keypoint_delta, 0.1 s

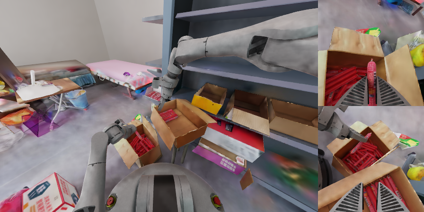R 6 402 546, -26 96 11, 5 -10 99, 28. L -200 628 541, 6 73 68, 73 -50 46, 15. Base. Camera 987, 0 58 81, 100 0 0

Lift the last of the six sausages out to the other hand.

R508494501509503495505501504 L506511503497511490507503495 B500500500
